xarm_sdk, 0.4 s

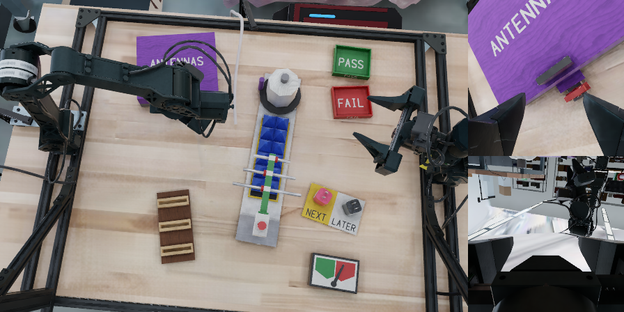R 56 -224 193, 32 95 3, -94 32 -8, 80. L 107 198 90, 43 20 -88, -39 -83 -38, 54. Camera -258 27 964, 26 2 -97, 8 -100 0
right.set_servo_cartesian([55.6, -224.3, 193.3, -66.2, 85.2, 5.0])
right.set_gripper_position(850)
left.set_servo_cartesian([107.2, 198.4, 89.5, -156.4, -16.4, -32.3])
left.set_gripper_position(575)

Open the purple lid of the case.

right.set_servo_cartesian([55.5, -224.3, 193.2, -66.2, 85.2, 5.0])
left.set_servo_cartesian([108.4, 195.3, 98.5, -156.9, -28.7, -21.8])
left.set_gripper_position(577)
